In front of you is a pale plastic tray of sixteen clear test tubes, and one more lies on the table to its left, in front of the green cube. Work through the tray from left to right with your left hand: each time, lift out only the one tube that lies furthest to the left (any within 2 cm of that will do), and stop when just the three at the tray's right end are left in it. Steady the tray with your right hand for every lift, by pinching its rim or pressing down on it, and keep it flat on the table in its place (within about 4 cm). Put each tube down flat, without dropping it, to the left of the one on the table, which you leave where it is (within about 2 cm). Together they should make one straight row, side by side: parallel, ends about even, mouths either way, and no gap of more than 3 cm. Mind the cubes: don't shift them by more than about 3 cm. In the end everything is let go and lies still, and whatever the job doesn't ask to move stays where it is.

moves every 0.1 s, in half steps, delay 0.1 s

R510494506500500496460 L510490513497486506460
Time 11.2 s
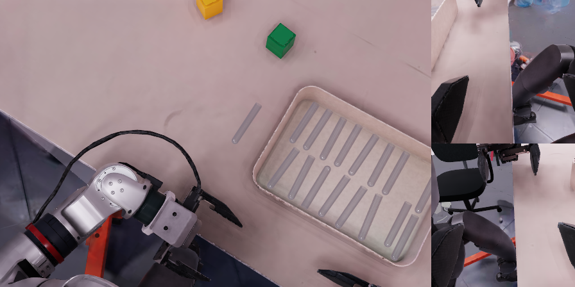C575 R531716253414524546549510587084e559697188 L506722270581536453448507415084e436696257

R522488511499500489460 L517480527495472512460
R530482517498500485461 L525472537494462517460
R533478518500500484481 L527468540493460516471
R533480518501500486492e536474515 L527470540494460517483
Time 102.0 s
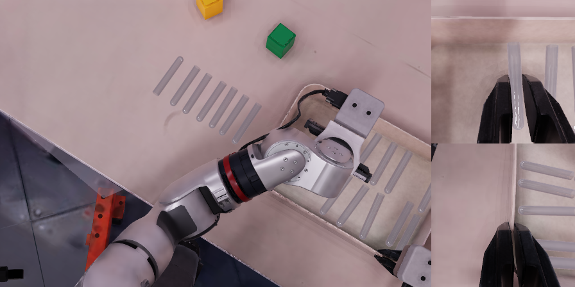C575 R558719269436564542545487588004e577683205 L550722313537582544585490448011e493691282

L492478498
L481482504
L459478513
L443478516
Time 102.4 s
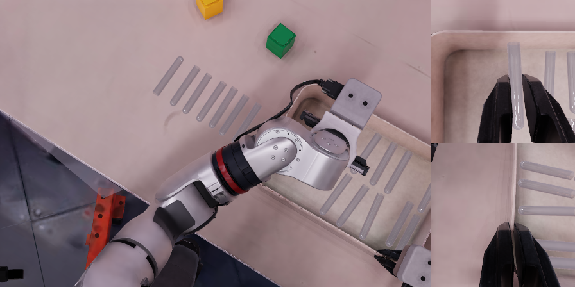C575 R558719269436564542545487588004e577683205 L547718314537582544585490448011e492691284

L439476518
L439478518499506498490
L437484519499506498490
L437488519e454504507
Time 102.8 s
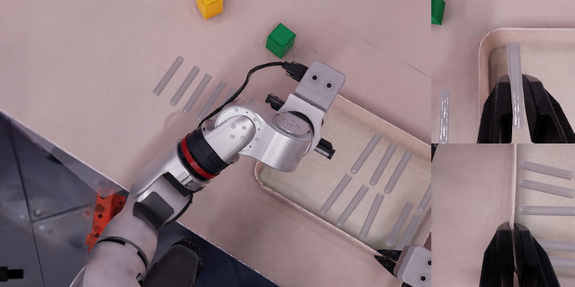C575 R558719269436564542545487588004e577683205 L535715320536582544585491449011e483692287

L437492519499506498490e451502507
L436496520500506496490
L433500524
L438504521500506496490
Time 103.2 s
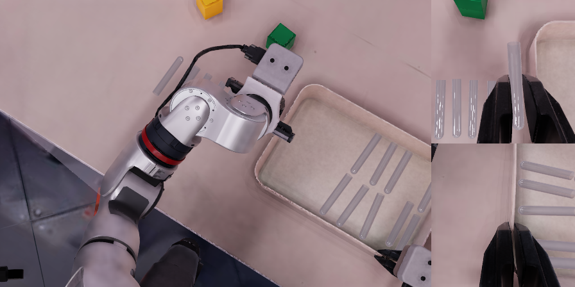C575 R558719269436564542545487588004e577683205 L521715325536582544585491448011e474691288

L436506524
L434508525e439482502
L430510527e436476499
L430510527
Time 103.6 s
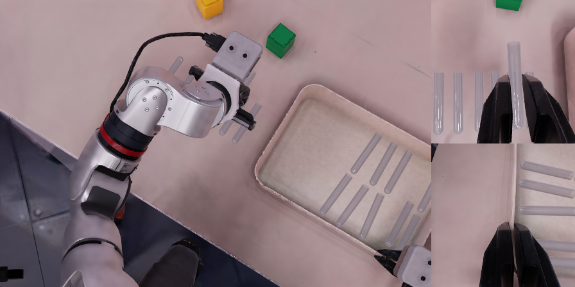C575 R558719269436564542545487588004e577683205 L509716329538582543584489447011e463690288

L437514526
L431512529
L426512532
L429512533e449460490
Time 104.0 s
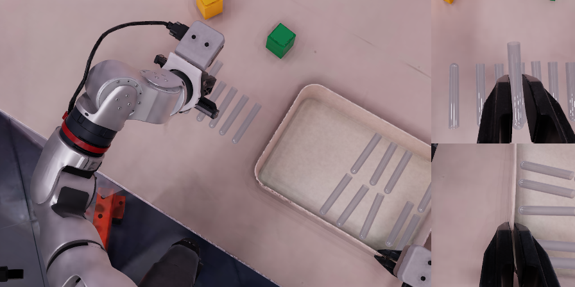C575 R558719269436564542545487588004e577683205 L497718334539582542583488446011e453686287

L455510523e467468493
L463512516
L468512513
L457510517
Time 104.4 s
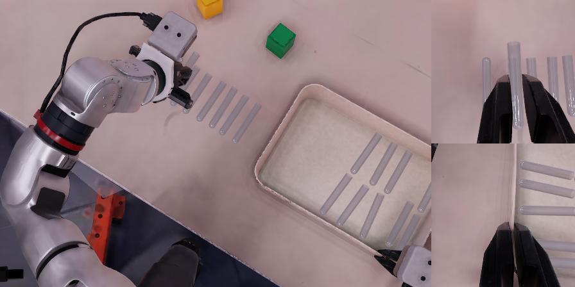C575 R558719269436564542545487588004e577683205 L489719338540582542583488445011e447681286

L467508514
L472508511
L474504510
L474506510
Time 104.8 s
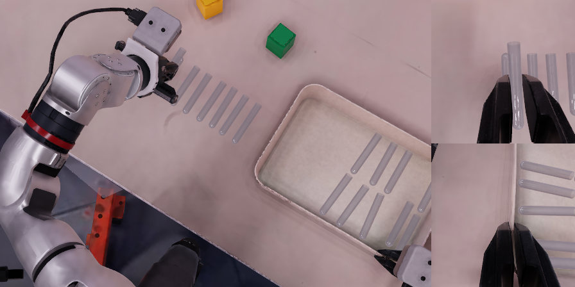C575 R558719269436564542545487588004e577683205 L484720340540581542583488445011e445679286

L475506509
L479504507
L477504508
L477504508
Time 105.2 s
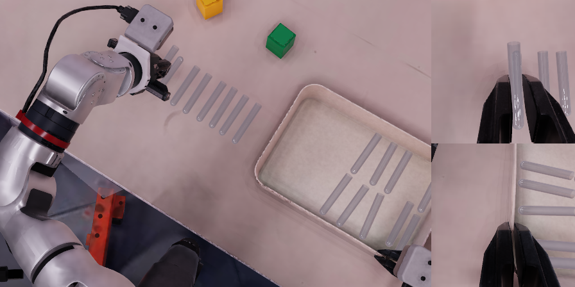C575 R558719269436564542545487588004e577683205 L482721341540581542583488445011e444678285

L479504507
L484502504
L490502503
L490502503
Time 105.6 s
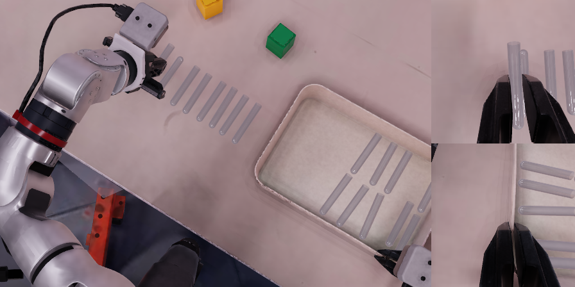C575 R558719269436564542545487588004e577683205 L480721342540581542583487445011e444677285

L490502503
L492502502
L492500502
L492500502
L492500502
L492500502
L492500502
L492500502
L492500502
L494502501
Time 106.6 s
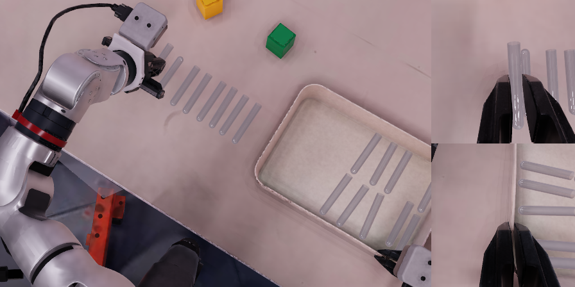C575 R558719269436564542545487588004e577683205 L480721342539582542583488446011e444677285

L497500502
hold
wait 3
L495504503
L490510503
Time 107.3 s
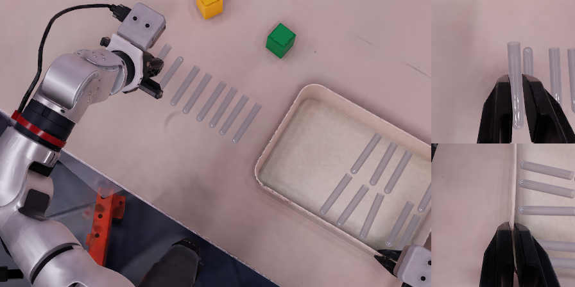C575 R558719269436564542545487588004e577683205 L479722342539582542583488446011e444677285

L493522504
L496534500
L501536497
L503534494
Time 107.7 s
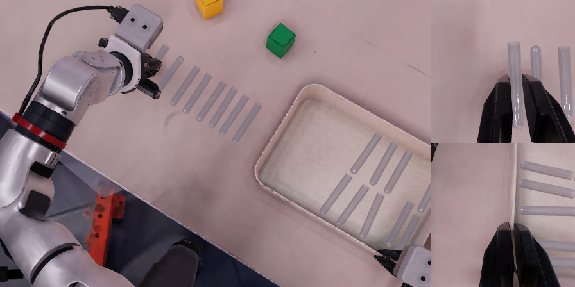C575 R558719269436564542545487588004e577683205 L478725343539581543584488446011e444678285

L504526495
L501520497
L499514498
L500510496
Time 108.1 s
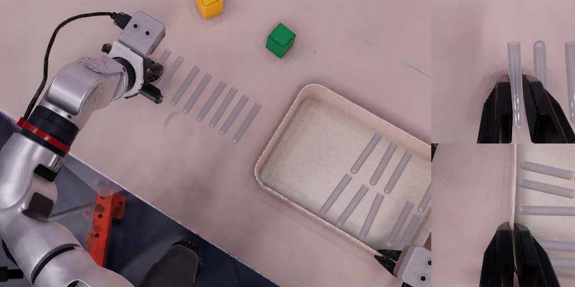C575 R558719269436564542545487588004e577683205 L478728342539581543584488446011e444680284

L499510494497500502514
L501510493497500502505
L501510493
L501510493
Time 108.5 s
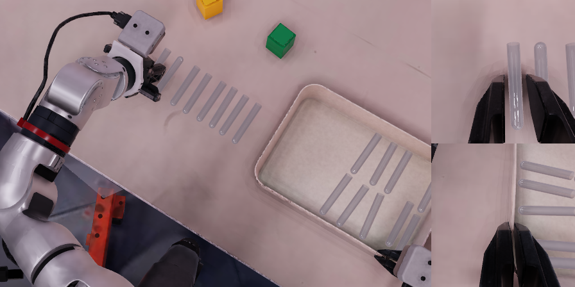C575 R558719269436564542545487588004e577683205 L478728343539581544584489446018e444680284

L501510493
L501510493
L501510493
L502474495
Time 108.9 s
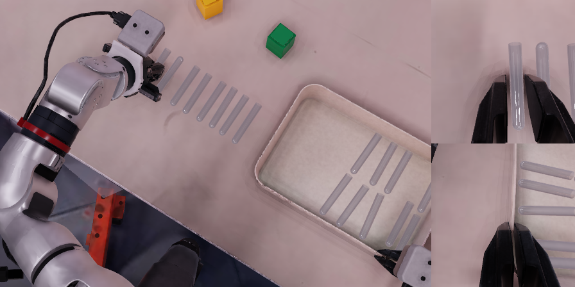C575 R558719269436564542545487588004e577683205 L478728343539581544584489447016e444680284

L503438496
L504438495
L510460497
L518484488
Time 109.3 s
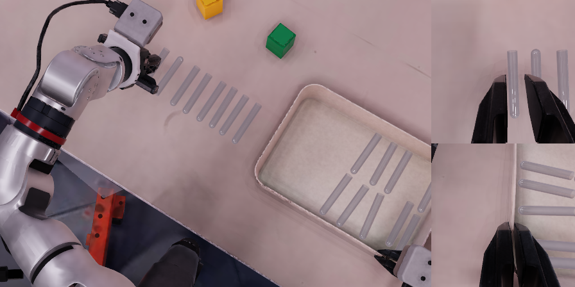C575 R558719269436564542545487588004e577683205 L478721343537582543584490447016e444677285

L528488484503502496500
L552486471504502495508
L568488458503504494508
L571484456503504494506
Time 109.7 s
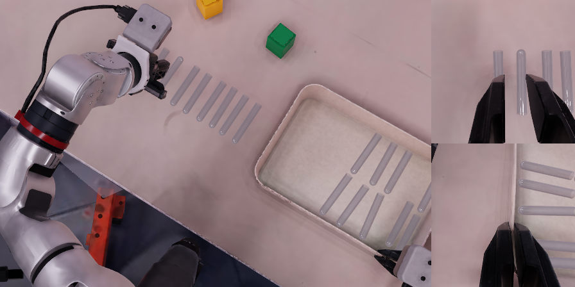C575 R558719269436564542545487588004e577683205 L482720340537582544584490447021e445679285

L570482457504504495500
L572484453504504495500
L568486453504504495500
L569482455504504495500
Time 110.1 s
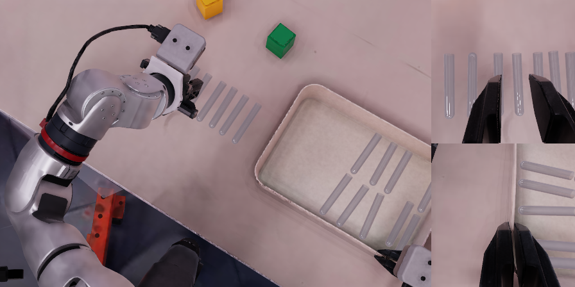C575 R558719269436564542545487588004e577683205 L494718333539580545584490446024e448685285

L570482454504504495500
L570484454503506494500
L571488451503506494500
L575488449504506495500
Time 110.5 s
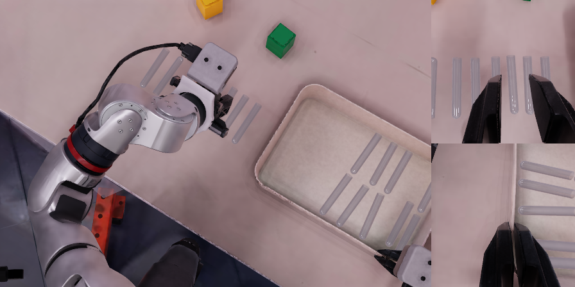C575 R558719269436564542545487588004e577683205 L505716326541578548583490445024e454690285

L573490450503506496500
L570492449503506496500
L572494448
L569496448501506497500
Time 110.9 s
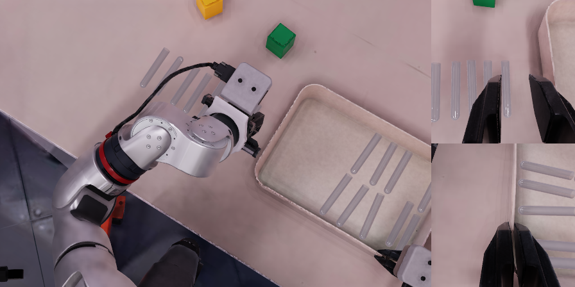C575 R558719269436564542545487588004e577683205 L516714319543576549582490444024e461693285

L567500447
L567504444
L565504448501504497500
L562510447502504499500e544508492
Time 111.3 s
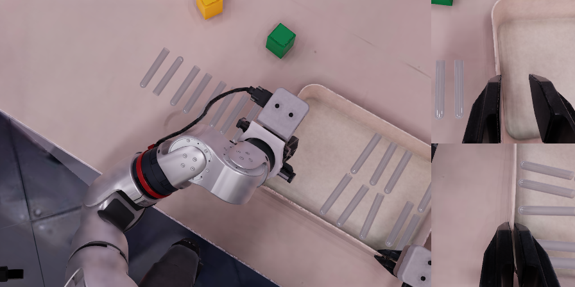C575 R558719269436564542545487588004e577683205 L528714310545576547581488442024e470696284

L559516446e543508490
L561518445500506500500
L539512462
L530510472
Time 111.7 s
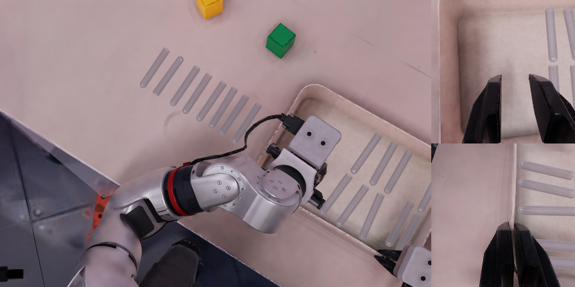C575 R558719269436564542545487588004e577683205 L537717303545576547580488441024e477698283

L530508472
L535508469500504500500
L527506474
L522504478
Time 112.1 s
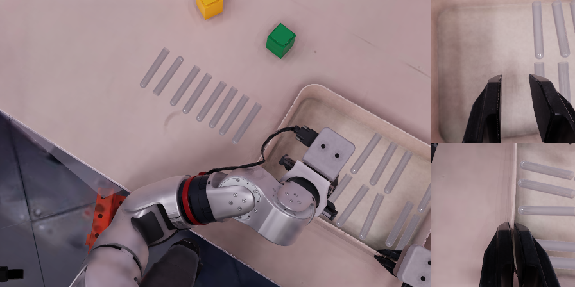C575 R558719269436564542545487588004e577683205 L541719299545576547580489441024e481699281

L521502479
L522502478
L521502479500504500500
L517500481
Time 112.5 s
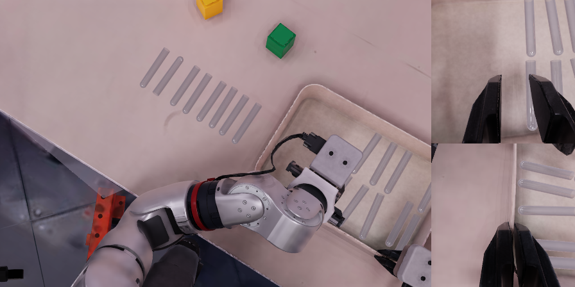C575 R558719269436564542545487588004e577683205 L543720297544577547580490441024e483699279

L517500481
L519500480
L517498481
L513496486
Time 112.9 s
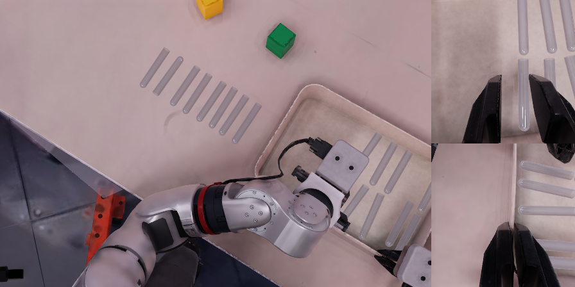C575 R558719269436564542545487588004e577683205 L545721296543577547580490441024e485699279

L509496488
L509496488
L509494488
L509494488
L509496488
L509496488498506497500
L509494488
L509494488
L508494489
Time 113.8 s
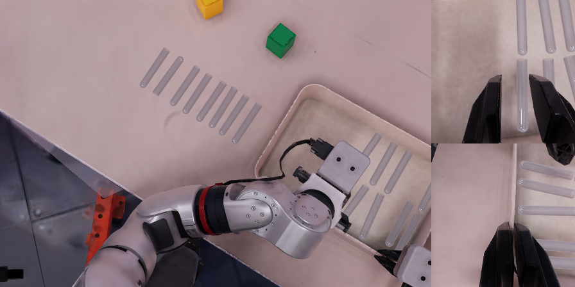C575 R558719269436564542545487588004e577683205 L545721296543577547580490441024e485700279

L508494489
L508494489
L509494488
L509494488
L508494489
L508494489
L509492483
L511488478501506497500
L509490479501508497500
L509492483499506498500
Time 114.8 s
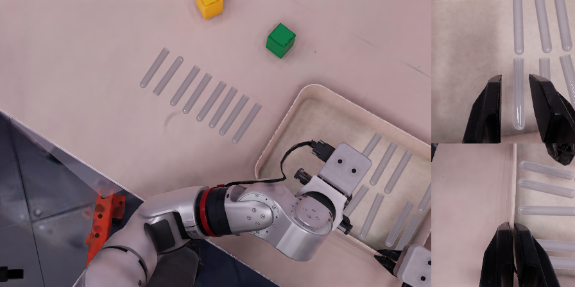C575 R558719269436564542545487588004e577683205 L546720295544577547580490441024e486700278

L507498487
L507502487
L506512490
L506520490
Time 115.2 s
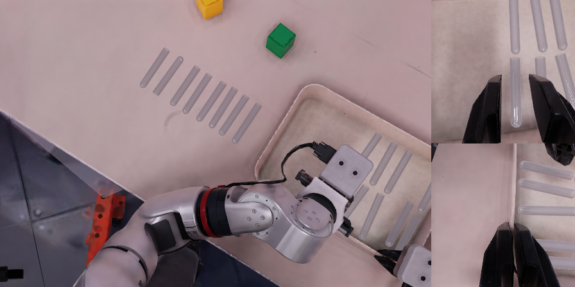C575 R558719269436564542545487588004e577683205 L546720294545577546579490440024e486700278

L506526490
L504526491
L503528494
L502528495
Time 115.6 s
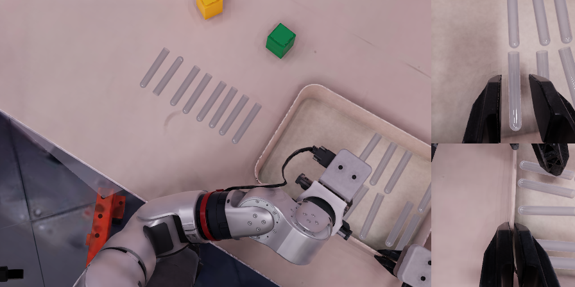C575 R558719269436564542545487588004e577683205 L547724293545577545579489440024e485701277

L502524495
L503518494
L502512492
L500512491
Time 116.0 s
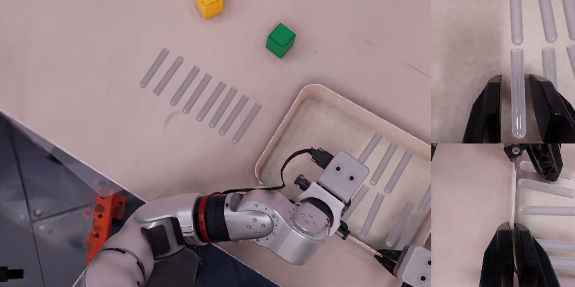C575 R558719269436564542546487588004e577683205 L547727294546576546579489440024e484701277

L499512489499502503476
L499512489499504503476
L499510487497504502488
L499510487497504502489
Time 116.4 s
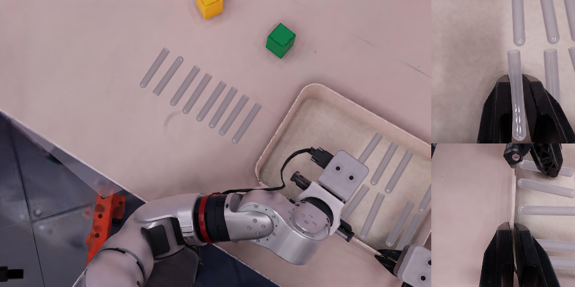C575 R558719269436564542546487588004e577683205 L547727295546576547579489440011e484701277

L501510486497504502489
L499510487498504501489
L497474490
L496438489
L498436492
L503458489
